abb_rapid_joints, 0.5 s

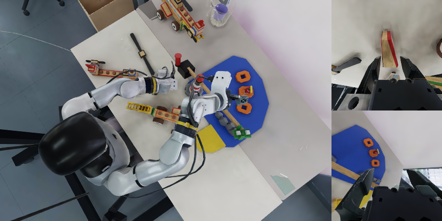R joints -119 -37 102 42 79 60 -3, 470 -153 257, 78 -26 -58, 30 -65 70, 75. L joints -90 8 -107 67 -54 77 -59, 303 111 18, -19 15 -97, -64 -77 1, 43. Camera 177 -135 900, 11 15 -98, 78 -63 0
T_ROB_R: MoveAbsJ [-118.7,-36.8,101.7,42.0,78.6,59.7,-2.8], vmax, fine, tool0;
T_ROB_R: g_MoveTo 74.9;
T_ROB_L: MoveAbsJ [-90.2,8.1,-106.9,66.8,-53.9,77.2,-58.8], vmax, fine, tool0;
T_ROB_L: g_MoveTo 43.1;

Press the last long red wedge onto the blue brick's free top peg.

T_ROB_R: g_MoveTo 75.7;
T_ROB_L: MoveAbsJ [-90.2,8.3,-106.9,66.6,-53.7,77.1,-58.8], vmax, fine, tool0;
T_ROB_L: g_MoveTo 0.0;
